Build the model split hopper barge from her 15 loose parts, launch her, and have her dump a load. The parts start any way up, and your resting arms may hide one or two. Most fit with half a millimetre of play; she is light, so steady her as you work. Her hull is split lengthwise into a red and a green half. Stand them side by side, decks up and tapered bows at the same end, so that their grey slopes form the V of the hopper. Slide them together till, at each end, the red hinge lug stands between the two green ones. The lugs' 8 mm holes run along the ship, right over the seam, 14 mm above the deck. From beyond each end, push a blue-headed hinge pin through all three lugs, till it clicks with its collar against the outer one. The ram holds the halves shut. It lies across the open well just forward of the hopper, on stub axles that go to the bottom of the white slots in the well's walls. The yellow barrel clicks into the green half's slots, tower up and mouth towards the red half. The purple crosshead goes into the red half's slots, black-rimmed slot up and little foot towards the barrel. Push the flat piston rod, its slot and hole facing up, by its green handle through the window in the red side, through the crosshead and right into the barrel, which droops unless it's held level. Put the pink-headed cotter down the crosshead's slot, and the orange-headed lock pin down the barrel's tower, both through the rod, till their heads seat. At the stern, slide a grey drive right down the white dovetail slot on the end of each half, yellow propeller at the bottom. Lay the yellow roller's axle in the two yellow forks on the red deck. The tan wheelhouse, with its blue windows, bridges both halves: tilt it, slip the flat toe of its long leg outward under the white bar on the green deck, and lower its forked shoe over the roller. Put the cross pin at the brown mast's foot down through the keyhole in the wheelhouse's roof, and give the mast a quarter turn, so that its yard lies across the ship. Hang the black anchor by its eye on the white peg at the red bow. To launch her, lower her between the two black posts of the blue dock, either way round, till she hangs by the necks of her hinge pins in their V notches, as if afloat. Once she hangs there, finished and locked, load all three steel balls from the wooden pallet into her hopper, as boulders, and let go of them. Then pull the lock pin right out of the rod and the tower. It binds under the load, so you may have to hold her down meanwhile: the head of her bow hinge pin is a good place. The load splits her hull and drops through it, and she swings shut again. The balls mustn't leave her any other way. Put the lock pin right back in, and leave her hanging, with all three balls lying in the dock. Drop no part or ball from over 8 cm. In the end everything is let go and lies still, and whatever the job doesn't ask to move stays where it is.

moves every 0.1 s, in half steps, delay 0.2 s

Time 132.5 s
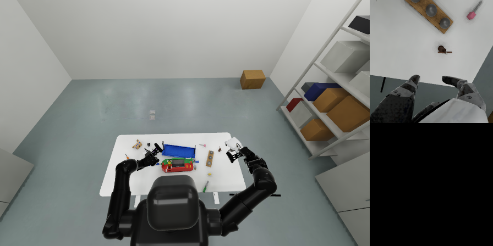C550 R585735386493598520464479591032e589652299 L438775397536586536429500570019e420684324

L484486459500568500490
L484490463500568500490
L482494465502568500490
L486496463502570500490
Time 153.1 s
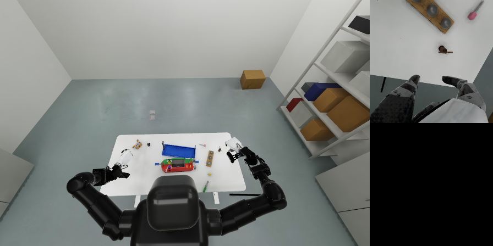C550 R586735386493598519464479591032e604670288 L387758378458573554578499562030e380669299

hold
hold
hold
hold
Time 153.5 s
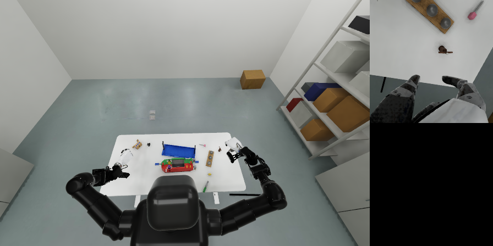C550 R586735386492598519464479591032e604670288 L386758377458573554578499563030e380669298

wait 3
L500510502
L498522502
L498542506
L498556506500502502500
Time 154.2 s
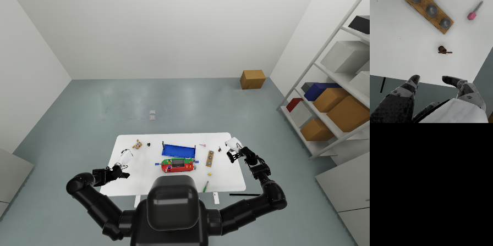C550 R585735386492598519464479591032e604670288 L386759377458573553578499563030e380670299

L498564506
L496566506
L493558510
L493552510e506552506
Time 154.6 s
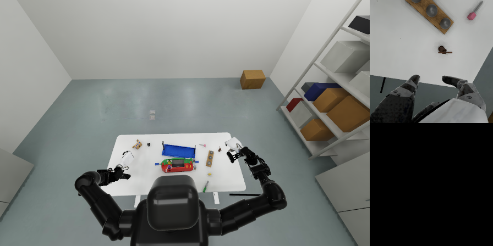C550 R585735386492598519464479591032e604670288 L385770379458573554578499562030e382678304

L495536510e500540500
L496528502
L498514502
L502504502
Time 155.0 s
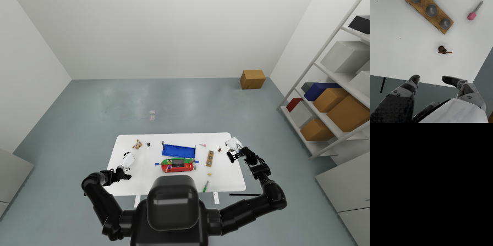C550 R585735386492598519464479591032e604670288 L383778381458573554578499562030e384687305

L502500502500500500473
L502500502500500498473
L502498502500500498491
L502500502500500500491
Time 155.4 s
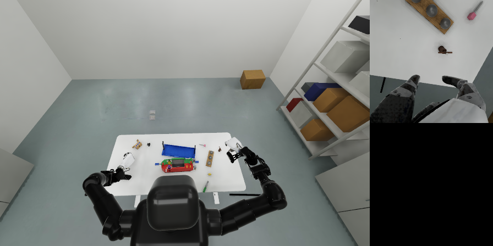C550 R585735386492598519464479591032e604670288 L383779381458573554578499562014e384688306

L502500502500500500491
hold
hold
hold
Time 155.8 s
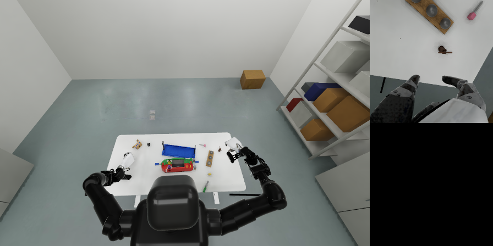C550 R585735386492598519464479591032e604670288 L383779381458573554578499562014e384688306

hold
L500488500
L500478500
L504450500498500496491
L510432499496500494491
L522404499493498484491
L534388496488496473491
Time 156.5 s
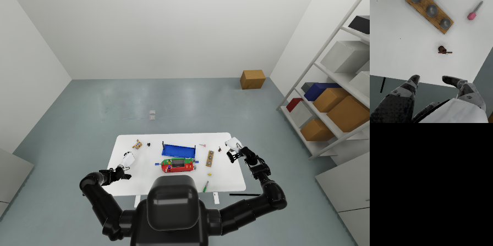C550 R585735386492598519464479591032e604670288 L386774380460576552579499561014e382682304

L544376499484496467491
L550374499480496465491
L566384496478496463491
L579396493476496460491
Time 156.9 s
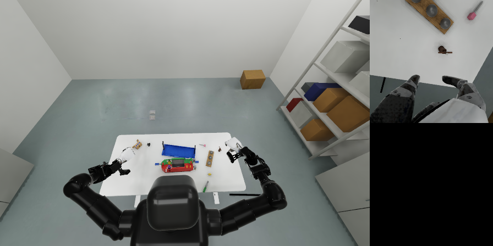C550 R585735386492598519464479591032e604670288 L394755378476589539577493564014e378667296

L595424488470496460491
L605442484466498460491
L615468481464500462491e517498525
L617484481464498464491e520506537
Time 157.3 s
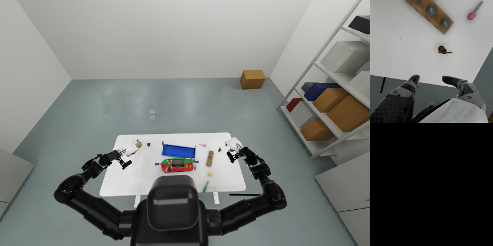C550 R585735386492598519464479591033e604670288 L412737375503598518571485569014e378660291

L616502475460498468491
L616508475458500469491
L620508477460502472491
L618512475461502476491
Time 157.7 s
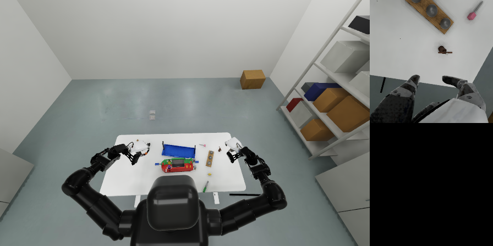C550 R585735386492598519464479591033e604670288 L436733370529595492566486574014e383661298

L618516473465502480491
L618520473467502482491
L598530478473502486491
L579538483481502491491e534542536
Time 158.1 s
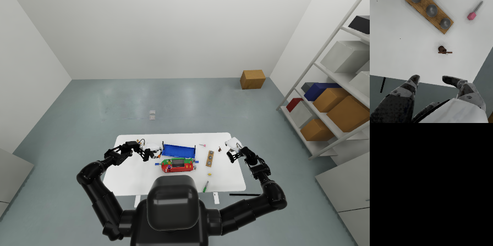C550 R585735386492598519464479591033e604670288 L460733366546583468564494576014e392664309

L543540489490500497491e517538521
L516540493
L500524500
L498510500
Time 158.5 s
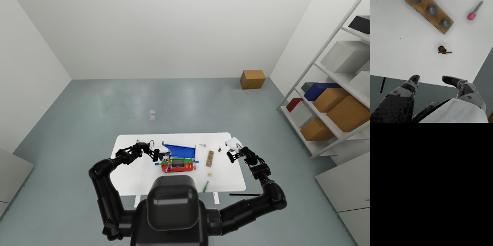C550 R585735386492598519464479591033e604670288 L474740363550576458565499576014e398670315

L496502502
L496502502
L496502502
L496502502
L498502500
hold
L500502498
L504502496
L504508496
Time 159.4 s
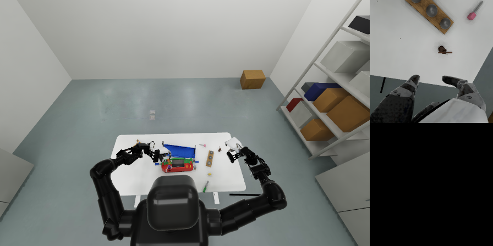C550 R585735386492598519464479591033e604670288 L474742363550576458565500576014e398672316

L502516498
L502520498
L502522498
L502518500
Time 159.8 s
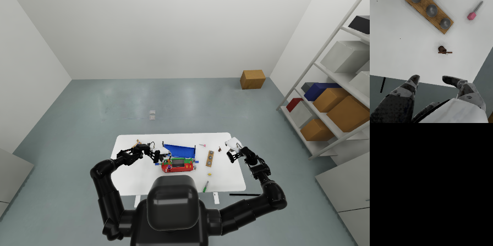C550 R585735386492598519464479591033e604670288 L474744363550576459564499577014e398673316

L502516502
L501510510
L501504514
L501502510
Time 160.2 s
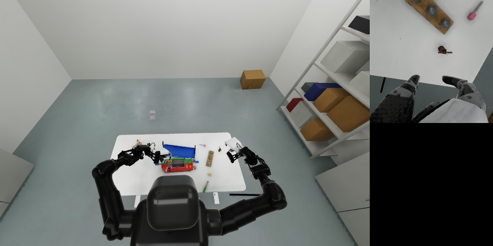C550 R585735386492598519464479591033e604670288 L474747363550576459564499577014e399674317

hold
hold
hold
hold
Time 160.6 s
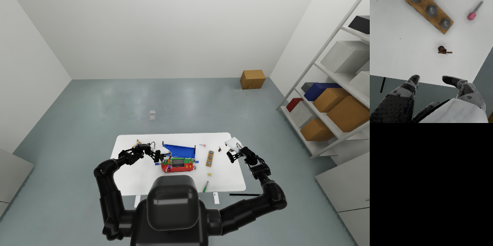C550 R585735386492598519464479591033e604670288 L474747365550576459564499577014e400675317

hold
hold
hold
L500500498
L500500496
L500500496
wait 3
L498498504
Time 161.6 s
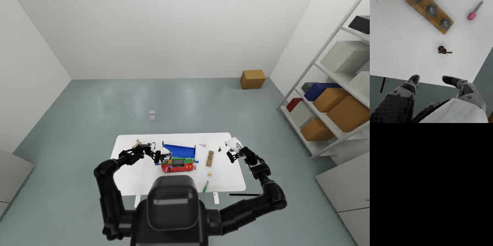C550 R585735386492598519464479591033e604670288 L474747364550576458565500576014e400675317

L498498508
L500498506
hold
hold
hold
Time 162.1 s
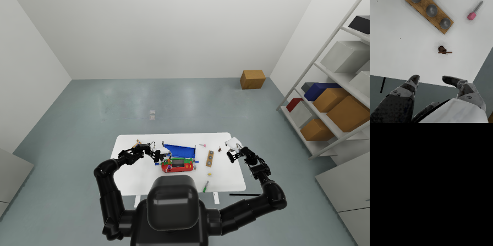C550 R585735386492598519464479591033e604670288 L474747366550576459564499577014e400675317

L502500498
L500500496
hold
hold
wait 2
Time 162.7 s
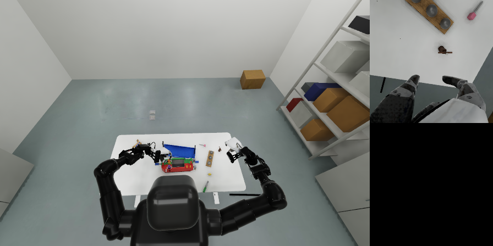C550 R585735386492598519464479591033e604670288 L474747365550576458565500576014e400676317

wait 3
R493506490500500500492
R485510479498498500492
R473520454496490500500
R462528438494486502500
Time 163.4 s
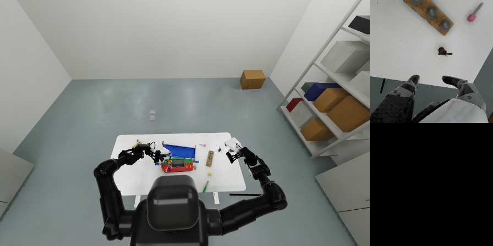C550 R585735385492598520464479591033e604670287 L474747365550576458565500576014e400675317

R449536419490480501500
R443542408488474501500
R438544402486468503500
R438546400484466503500
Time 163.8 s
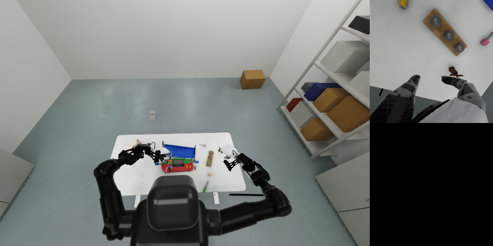C550 R575742371490599513452484586031e606670281 L474747365550576458565500576014e400675317

R436544402484466503500
R436544402482464503500
R436546402482464501500
R434546402484466501500
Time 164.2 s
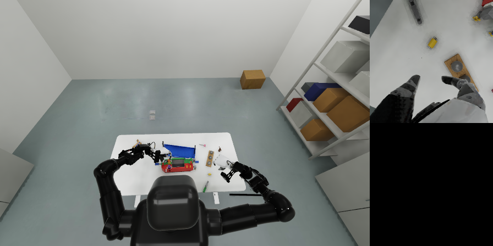C550 R561751351486599498432492573031e607670278 L474747365550576458565500576014e400675317

R432546400486468503500
R432546402486470503500
R443548416488478501500
R450548429492484502500
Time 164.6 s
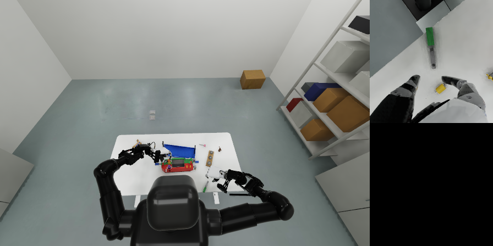C550 R550759333487598486418497558031e607671279 L474747365550576458565500576014e400675317

R471542456496492502500
R487538479
R498522494
R500510496
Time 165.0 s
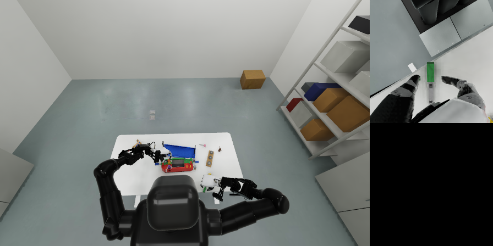C550 R541768320488597480412499548031e606673284 L474747365550576458565500576014e400675317

hold
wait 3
R500512498
R498522498
R496534494
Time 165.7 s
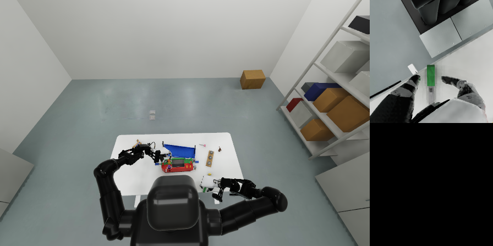C550 R540771319488597479412499548031e606675286 L474747365550576458565500576014e400675317

R496540494
R498532492
R498524492
R498512496
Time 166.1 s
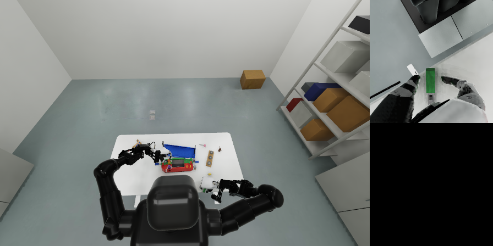C550 R540776319488597480412499548031e605678290 L474747365550576458565500576014e400675317

R498504498
R500500500500498500472
R500500500500498500472
R500500500500500500492
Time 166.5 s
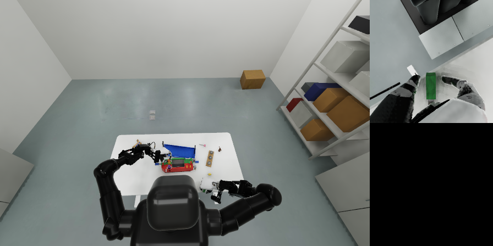C550 R540779318488597479412499548022e604679292 L474747365550576458565500576014e400675317

R500500500500500500492
R500500500500500500492
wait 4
R500488500
R500476500
R473466510500486500492
R449462519502472500492
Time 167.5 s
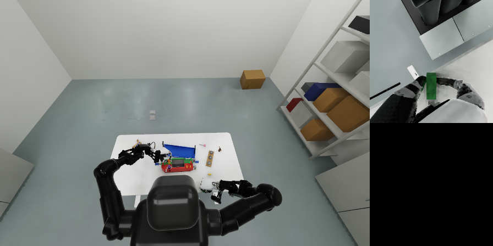C550 R540779317488597479412500547013e604679291 L474747365550576458565500576014e400675317

R418476523502450500492
R404494526500434500492
R410514523502444500492
R425526517502460500492
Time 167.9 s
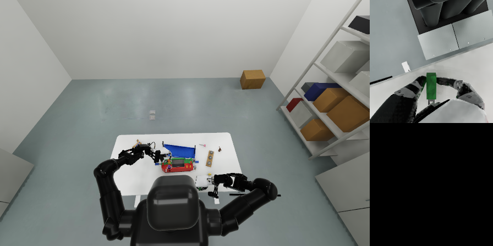C550 R529773320494597476403500524013e600678300 L474747365550576458565500576014e400675317

R460532506500480500492
R482530499500494500492
R498520496
R498506498
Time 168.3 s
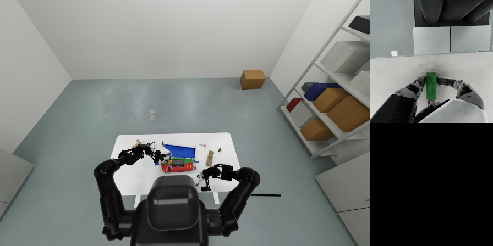C550 R518777324500597477400500501013e589683314 L474747365550576458565500576014e400675317

hold
hold
R500500500500500500527
R500500500500500500527
R500500500500500500517
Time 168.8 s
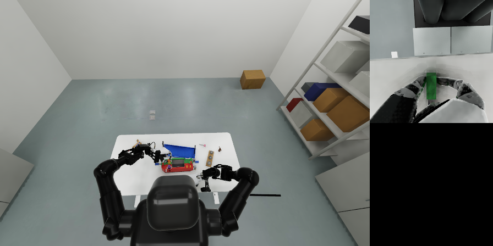C550 R517779324500597476400500501013e588685315 L474747365550576458565500576014e400675317

R500500500500500500505
hold
hold
hold
